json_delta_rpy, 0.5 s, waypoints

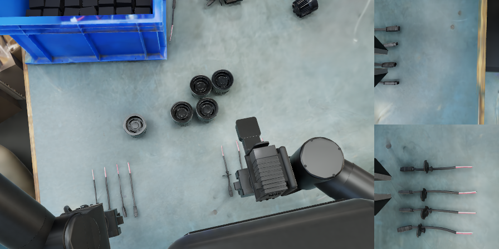R 192 -112 81, -10 1 -99, 1 -100 -1, 19. L 184 236 64, 10 0 -99, -3 100 0, 19. Camera 164 47 955, 24 -5 -97, -19 -98 0

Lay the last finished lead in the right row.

{"right": {"position": {"x": -0.4, "y": -3.6, "z": 0.8}}, "left": {"position": {"x": -0.1, "y": 0.0, "z": 0.0}, "grip": 0.19}}
